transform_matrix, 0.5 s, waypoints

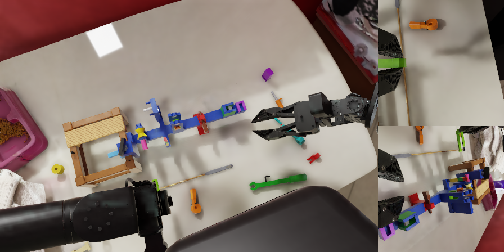R 288 -217 161, 26 78 -57, 95 -32 0, 24. L 177 116 130, 0 0 -100, 15 99 0, 16. Camera 168 29 942, 23 -8 -97, -33 -94 0
right matrix: 0.186 0.948 0.259 0.288 0.544 -0.318 0.777 -0.217 0.818 -0.004 -0.575 0.161; gripper: 0.024
left matrix: -0.989 0.148 -0.001 0.177 0.148 0.989 0.000 0.116 0.001 0.000 -1.000 0.130; gripper: 0.016

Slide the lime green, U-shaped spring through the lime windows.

right matrix: 0.186 0.948 0.259 0.288 0.543 -0.319 0.777 -0.216 0.819 -0.004 -0.574 0.161; gripper: 0.025
left matrix: -0.993 -0.118 0.003 0.280 -0.118 0.993 0.003 -0.011 -0.003 0.002 -1.000 0.131; gripper: 0.000
